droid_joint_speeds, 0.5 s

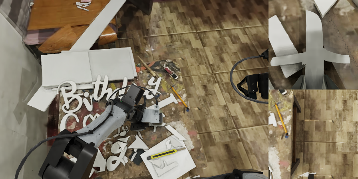R joints -12 77 99 -84 -7 -11, 277 -352 312, 48 1 -88, 0 -100 -1, 98. L joints -40 122 82 -33 31 58, 289 -44 23, -14 -55 -82, -97 22 1, 18. Camera 91 54 800, 43 -7 -90, -17 -99 0

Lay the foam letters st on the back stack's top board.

[0.00, 0.00, 0.00, 0.00, 0.00, 0.00, 0.00, 0.01, -0.10, 0.08, -0.10, 0.00, 0.02, 0.86]
